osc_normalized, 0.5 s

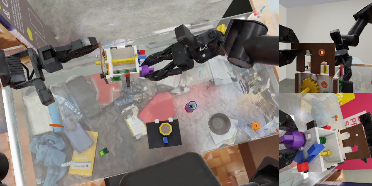R 417 -63 50, -2 87 -49, 97 -11 -23, 39. L 508 85 167, 14 -99 0, 1 0 -100, 14. Camera 167 23 961, 20 -5 -98, -24 -97 0

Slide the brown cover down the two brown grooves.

[0.000, 0.000, 0.000, 0.000, 0.000, 0.000, 1.00, 0.000, 0.000, -0.028, 0.000, 0.000, 0.000, 1.00]
